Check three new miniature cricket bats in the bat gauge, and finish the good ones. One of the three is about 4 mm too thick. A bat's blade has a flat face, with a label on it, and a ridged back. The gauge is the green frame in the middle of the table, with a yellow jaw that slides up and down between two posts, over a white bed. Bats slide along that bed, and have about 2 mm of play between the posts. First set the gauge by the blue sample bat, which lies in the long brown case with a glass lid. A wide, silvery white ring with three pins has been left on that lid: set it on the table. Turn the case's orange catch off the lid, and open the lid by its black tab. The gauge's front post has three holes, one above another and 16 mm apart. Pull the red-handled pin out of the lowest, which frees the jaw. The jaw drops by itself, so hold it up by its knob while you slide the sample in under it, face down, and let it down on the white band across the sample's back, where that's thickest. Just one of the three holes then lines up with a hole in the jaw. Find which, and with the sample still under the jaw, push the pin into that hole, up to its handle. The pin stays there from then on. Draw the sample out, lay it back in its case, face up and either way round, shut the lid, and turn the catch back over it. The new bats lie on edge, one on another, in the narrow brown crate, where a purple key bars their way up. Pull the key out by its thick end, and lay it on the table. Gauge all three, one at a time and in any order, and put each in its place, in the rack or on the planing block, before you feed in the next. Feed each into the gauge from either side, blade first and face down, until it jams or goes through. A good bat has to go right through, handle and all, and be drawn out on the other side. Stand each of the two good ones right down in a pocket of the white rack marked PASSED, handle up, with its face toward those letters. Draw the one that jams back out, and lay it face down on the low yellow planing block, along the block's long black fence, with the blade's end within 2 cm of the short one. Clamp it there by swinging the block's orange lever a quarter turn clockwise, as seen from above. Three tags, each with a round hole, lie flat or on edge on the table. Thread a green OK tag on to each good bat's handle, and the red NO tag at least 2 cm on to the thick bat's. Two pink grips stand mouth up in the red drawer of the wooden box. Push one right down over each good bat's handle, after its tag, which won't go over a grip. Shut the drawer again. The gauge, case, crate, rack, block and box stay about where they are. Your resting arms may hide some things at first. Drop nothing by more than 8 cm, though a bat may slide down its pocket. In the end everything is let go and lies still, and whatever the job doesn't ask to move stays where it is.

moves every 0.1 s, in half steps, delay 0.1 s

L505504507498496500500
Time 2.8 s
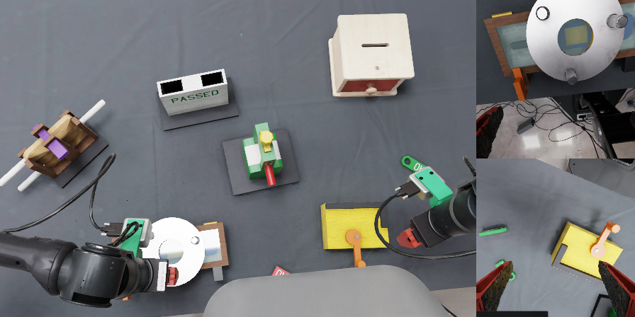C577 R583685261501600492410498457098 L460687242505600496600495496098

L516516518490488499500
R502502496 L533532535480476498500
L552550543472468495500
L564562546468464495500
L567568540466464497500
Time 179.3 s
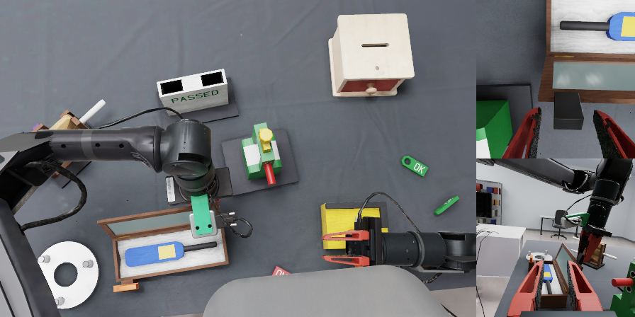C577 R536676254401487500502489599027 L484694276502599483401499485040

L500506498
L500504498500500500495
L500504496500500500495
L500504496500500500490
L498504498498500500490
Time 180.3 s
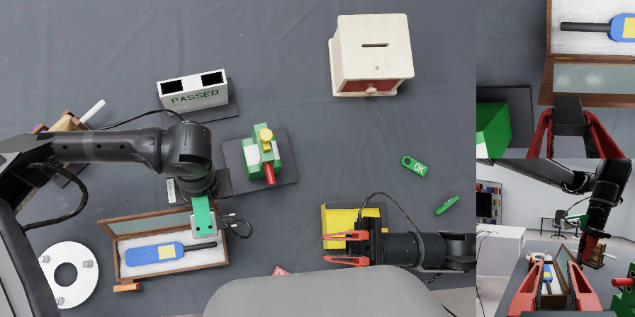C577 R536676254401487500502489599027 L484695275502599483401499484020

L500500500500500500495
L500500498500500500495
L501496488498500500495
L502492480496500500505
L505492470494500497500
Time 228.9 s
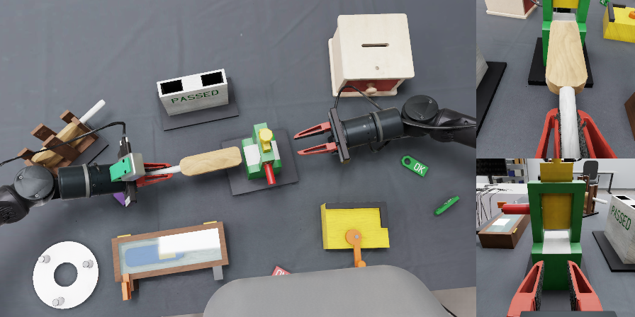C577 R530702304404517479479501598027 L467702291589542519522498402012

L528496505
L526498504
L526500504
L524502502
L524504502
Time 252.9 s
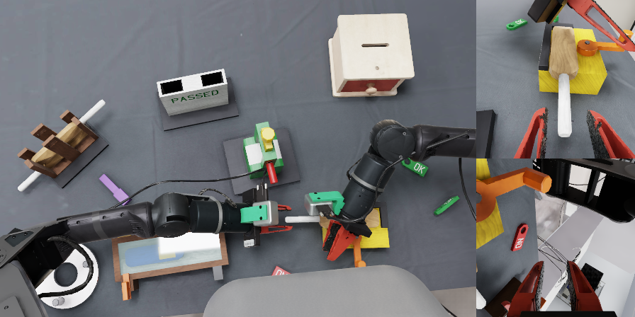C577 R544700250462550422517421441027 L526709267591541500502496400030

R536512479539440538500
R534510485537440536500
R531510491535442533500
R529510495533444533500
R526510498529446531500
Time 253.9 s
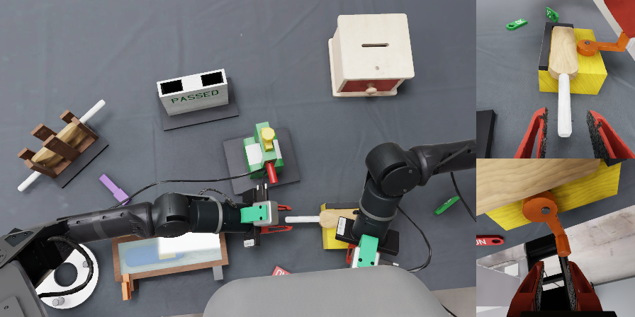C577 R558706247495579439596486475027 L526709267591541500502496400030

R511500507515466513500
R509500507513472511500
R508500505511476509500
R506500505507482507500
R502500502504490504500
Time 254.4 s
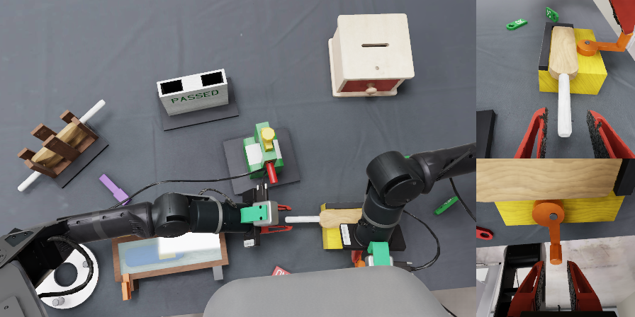C577 R560707248501585448600498499027 L526709267591541500502496400030

hold
hold
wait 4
R500504496500500500507
R499510490500500500507
R499520484
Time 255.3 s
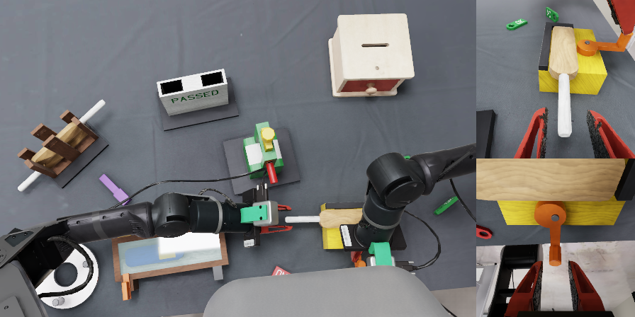C577 R560707249501586450600500502031 L526709267591541500502496400030

R500526480
R502526478
R502518482
R501514486
R501510490
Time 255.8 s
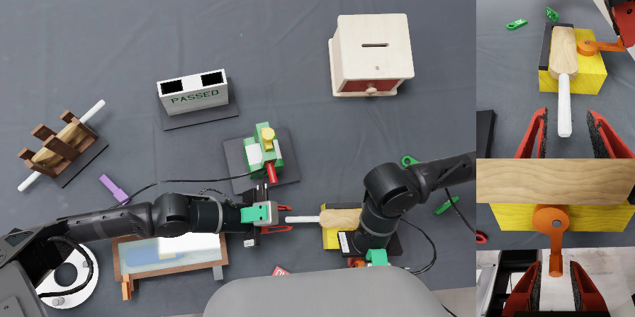C577 R560711246501587450600500503033 L526709267591541500502496400030

R501508490
R501504492
R501504494
R500502496498500498467
R500502496498500498467
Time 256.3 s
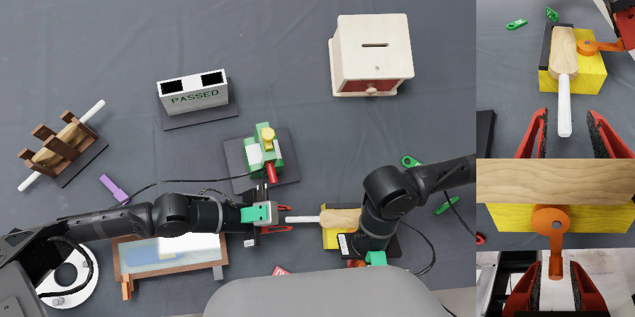C577 R560712245501587450600500503027 L526709267591541500502496400030

R500502496498502500481
R500502496498502500486
R500502496498502500486
R500502496498500500486
R494502497498516500490
R486502497498532500490
R480500498500538500490
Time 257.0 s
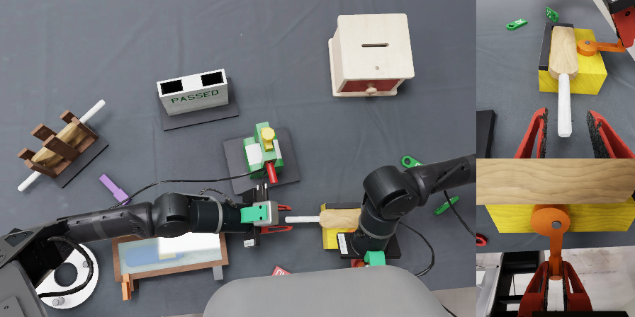C577 R559713245498586450600499496015 L526709267591541500502496400030

R482502500500538500490
R484502503500538500490
R484502503500538500490
R486502505500536500490
R486502505500536502490
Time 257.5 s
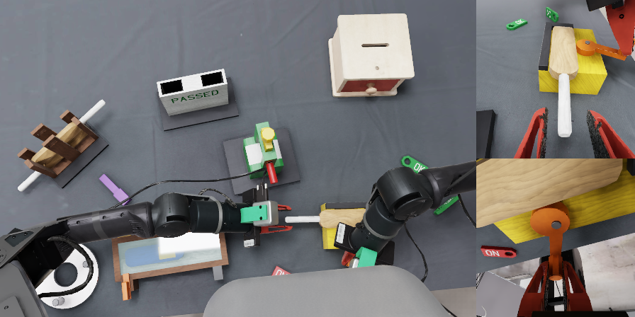C577 R555713246481586453592499461015 L526709267591541500502496400030

R485502507500536502490
R485502507500536500490
R487502509500536500490
R487502509500536500490
R487502511500536500490
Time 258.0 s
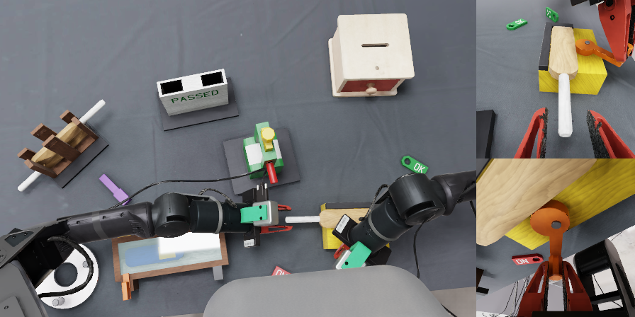C577 R551713249467587462574499433015 L526709267591541500502496400030

R487502511500536502490
R489502511500536502490
R489502511500536502490
R489502511500536500490
R491502511500534500490
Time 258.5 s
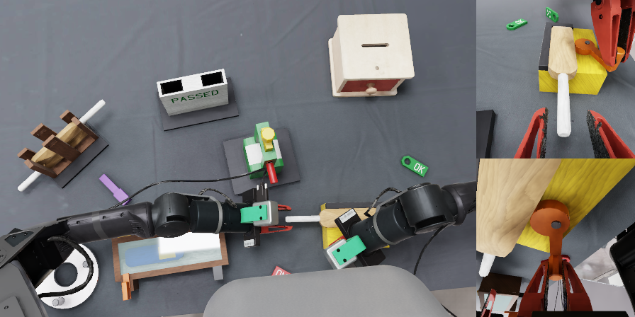C577 R548713252456587476548500412015 L526709267591541500502496400030

R491502513500534502490
R491500513500534502490
R493500513500534502490
R493500513500536502490
R495500512500530502490
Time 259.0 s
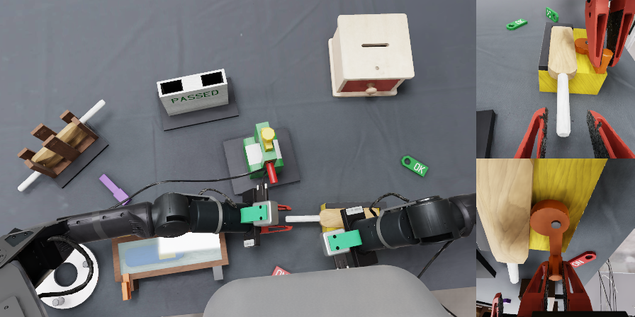C577 R546713256451587492517500401015 L526709267591541500502496400030

R495500510500524502490
R495500506500518502490
R496500504500512500490
R496500502500506500490
R496500502
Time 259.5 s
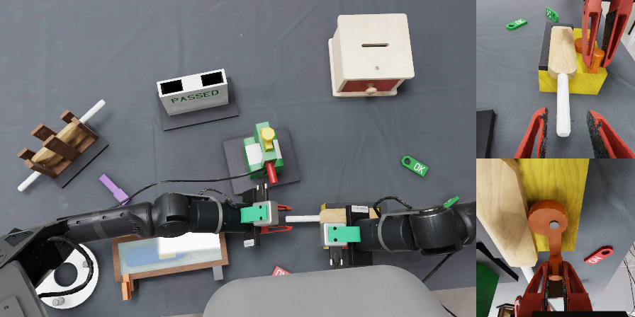C577 R546713258450587500499500400015 L526709267591541500502496400030

R496500502
hold
R498500502500502502520
R498500502500502502520
R498500502500500500516
R502498504
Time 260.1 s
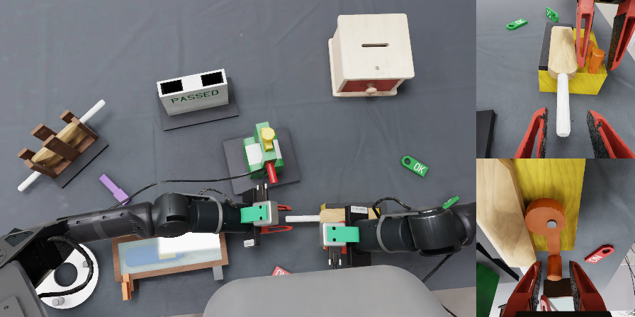C577 R546713258450586500498499400033 L526709267591541500502496400030

R502498504
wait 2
R508488501
R512478501
R516472505
R518472504
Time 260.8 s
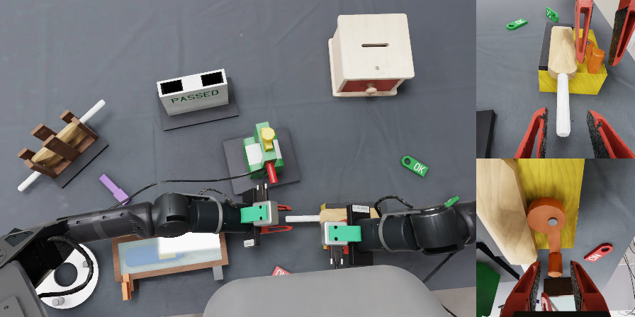C577 R547711258450587500498499400034 L526709267591541500502496400030

R518470504
R510480503
R504478502
R502472500
R502478502
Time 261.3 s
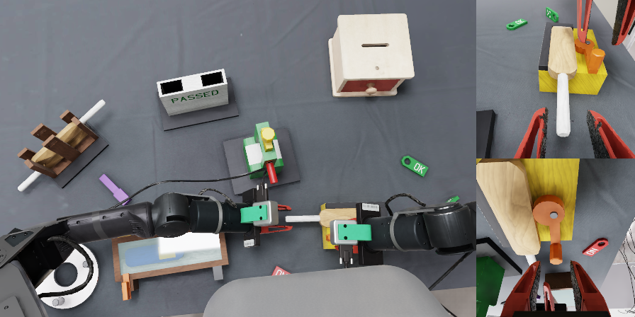C577 R549706259450587500498498400034 L526709267591541500502496400030

R502492504
hold
hold
L493498505500500504500
L474492524497500512500
L443480549498498524500
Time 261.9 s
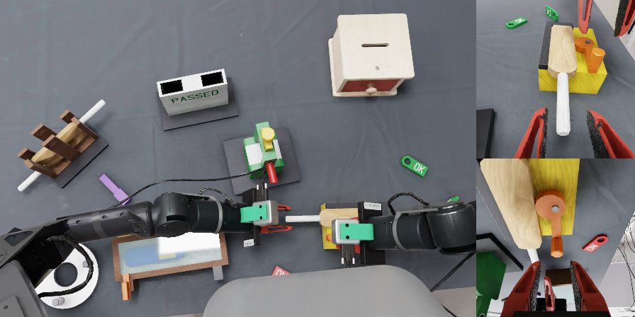C577 R549704259450587500498499400034 L525709268591542500502494400030

L413462572497494532500
L392440586497492538500
L377420589498488542500
L372400585500484542500
L373386571500482538500
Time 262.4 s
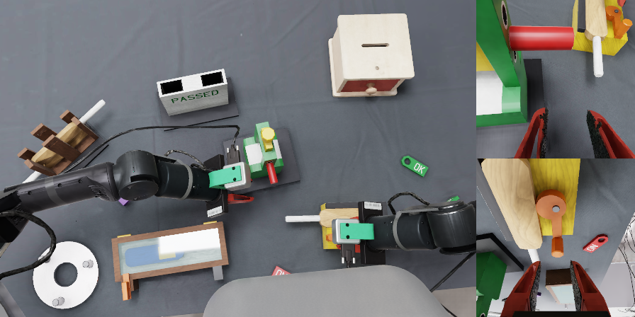C577 R549704259450587500498499400034 L503699282574567500510488401030

L383384553501480534500
L398392537501482528500
L424412523502486520500
L453442514503490512500
L479472506501496506500
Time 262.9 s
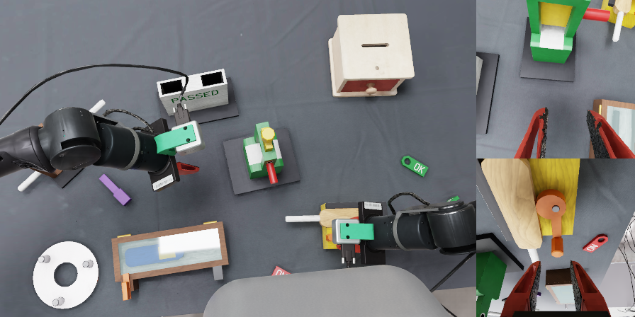C577 R549704259450587500498499400034 L480676291555583507526491404030

L494490501
hold
hold
hold
L495504508
L481514526499494506500
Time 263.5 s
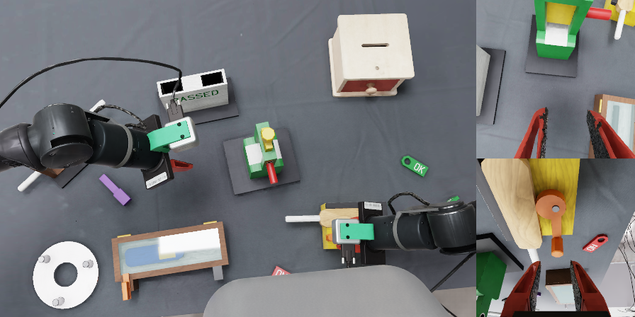C577 R549704259450587500498499400034 L478674291554584507527491404030

L463530553499488512500
L445544573498482518500
L430558584494480522500
L418570587492478525500
L404578584489474529500
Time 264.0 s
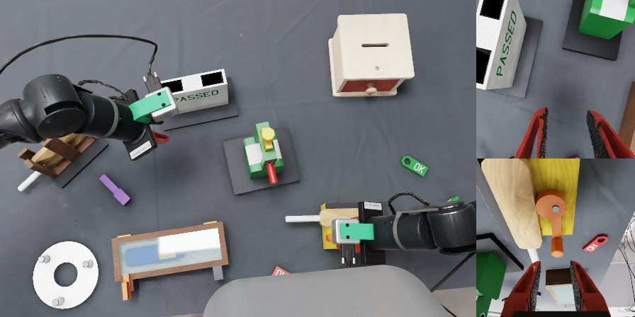C577 R549704259450587500498499400034 L464682307540591513542495409030

L397582571485474531500
L392582556483474531500
L394578540483476529500
L401572525481478526500
L411564510480478524500
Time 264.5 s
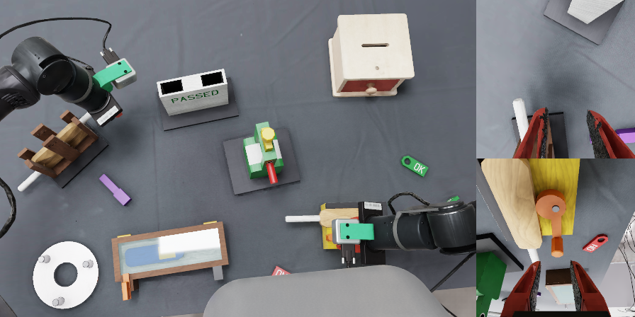C577 R549704259450587500498499400034 L435699323512599507563498422030

L428552501482482520500
L450540495487488515500
L472528495491494509500
L490516495496498504500
L500510498
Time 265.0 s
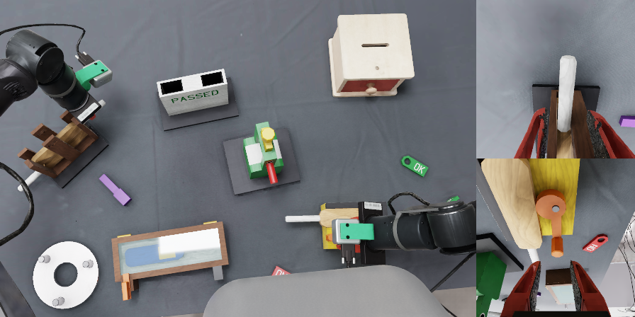C577 R549704259450587500498499400034 L420707323498600497572499431030

L502506498
L502506498
L502506498
L502506498
L502506498
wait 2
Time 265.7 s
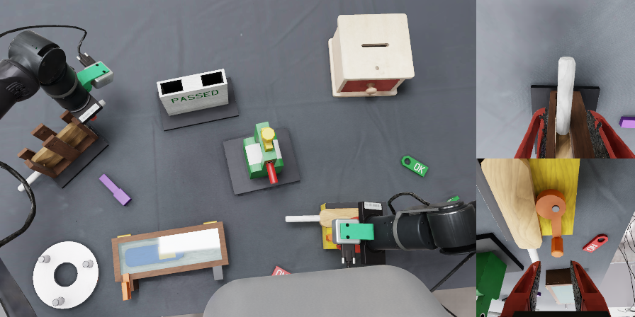C577 R549704259450587500498499400034 L421708323498600497572499430030

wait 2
L498502504502500502500
L499504508504498502500
L502516504
L502526500
L500534496
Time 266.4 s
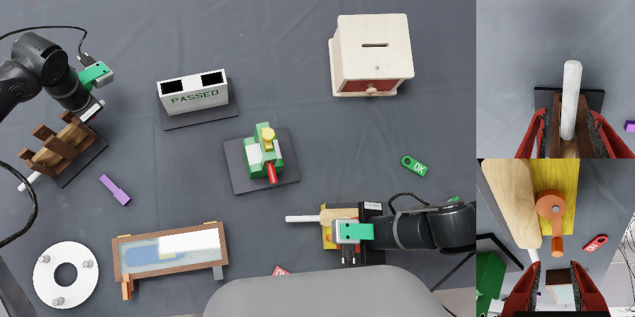C577 R549704259450587500498499400034 L420710324496600498572501431030

L502534496
L502528498
L502520498
L502514500
L502510500
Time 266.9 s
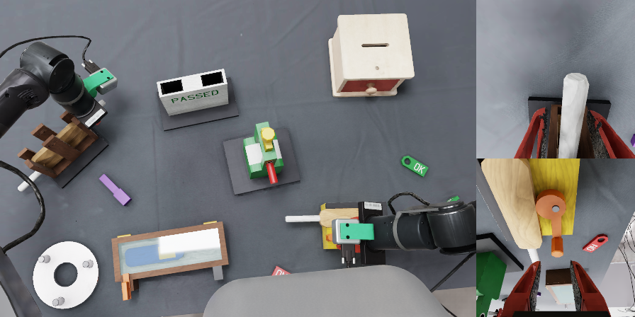C577 R549704259450587500498499400034 L420716323496600498573501431030

L502508500500502500500
L502504500
hold
L502500502500502498470
L502500502500502498470
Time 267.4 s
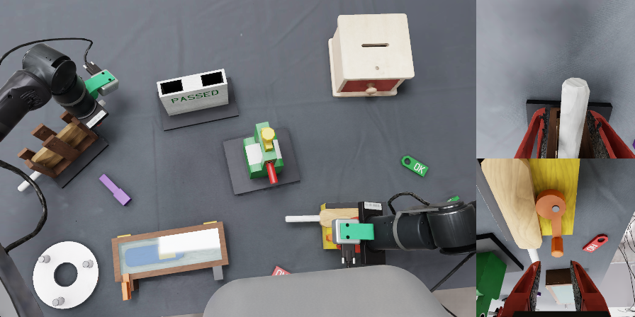C577 R549704259450587500498499400034 L420718323496600497572501431023

L500500502500500500484
L502500500500500500489
L502500500500500500489
L502500500500500500489
L504490502
L506478505
L503472506
L501466506
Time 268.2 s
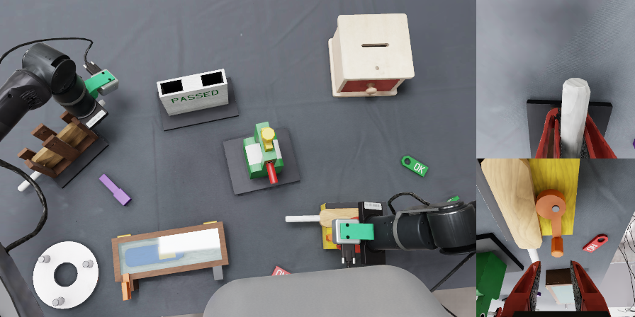C577 R549704259450587500498499400034 L420717323496600497572501431012

L500464504
L498464502
L498466502
L498466502
L498464502
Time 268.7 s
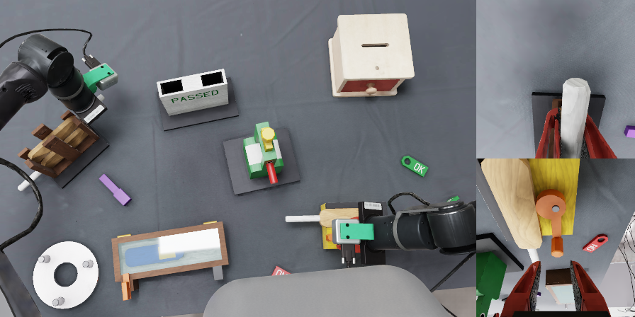C577 R549704259450587500498499400034 L421711324496600497571501430012

L496464502
L496464502
L496466502
L496466500
L494464499
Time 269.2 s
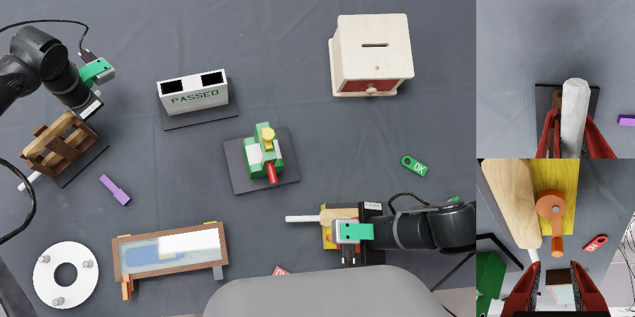C577 R549704259450587500498499400034 L422705324496600497571501430012

L494464501
L494464501
L494464501
L494460501
L492458501
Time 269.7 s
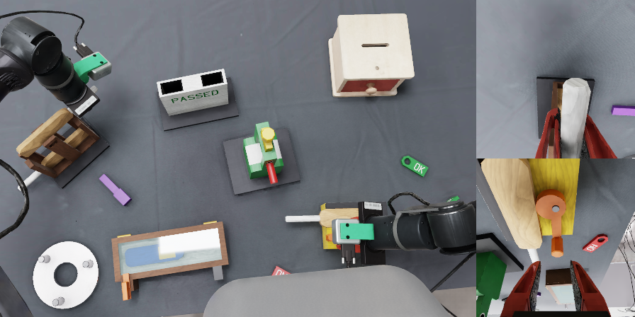C577 R549704259450587500498499400034 L422699324497600497571500430012

L494458503
L492458501
L494460501
L492472501
L492484501
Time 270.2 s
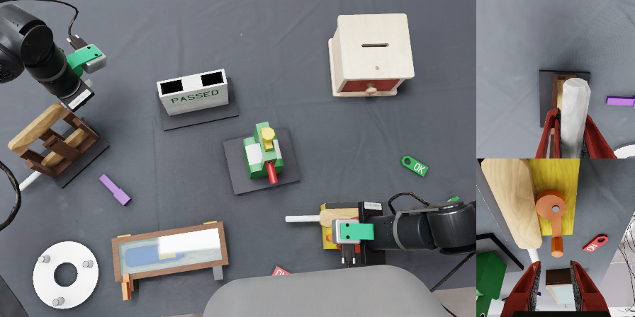C577 R549704259450587500498499400034 L422692324497600497571500430012

L494492499
L494492499
L494492499
L496494500
L496496500
hold
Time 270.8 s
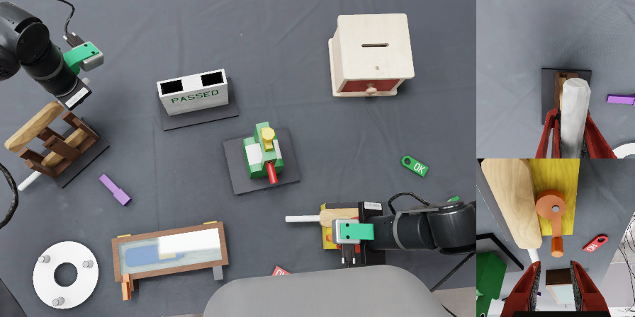C577 R549704259450587500498499400034 L421690324496600498572501430012

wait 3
L524486504501500492490
L567458510504500482490
L577446515506502480490
L547462512505504490490
L519486508
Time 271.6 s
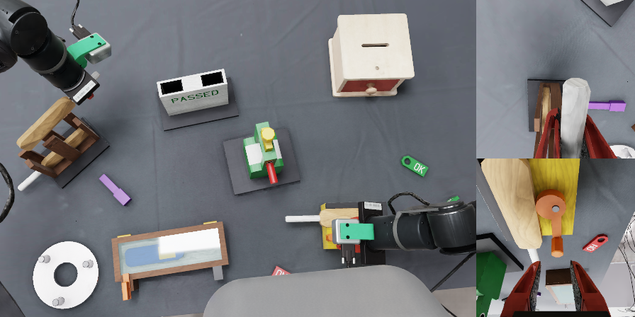C577 R549704259450587500498499400034 L430683325506600499572495431012

L508500503
L506502503
L506502503
L506502503
L504502502
hold
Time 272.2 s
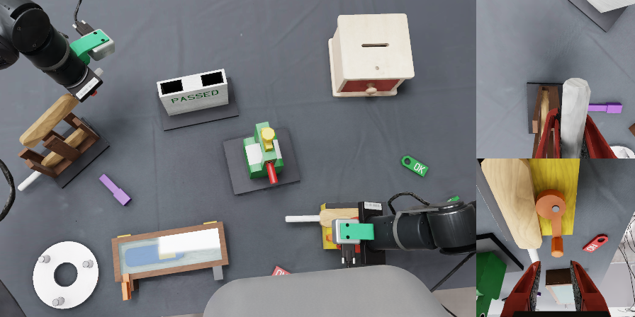C577 R549704259450587500498499400034 L431682325506600499572495430012

hold
hold
L532500501503506492490
L611496498506522474490
L704486485508540455490
L767470458507550442490
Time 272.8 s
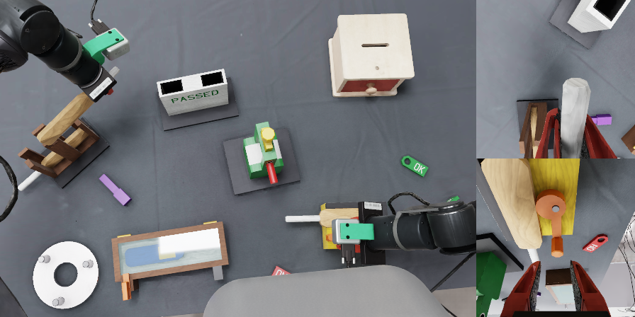C577 R549704259450587500498499400034 L445682325519598502565489425012

L774456429502550440490
L727454415499542448490
L643466435499528468490
L559486467499512488490
L511496493
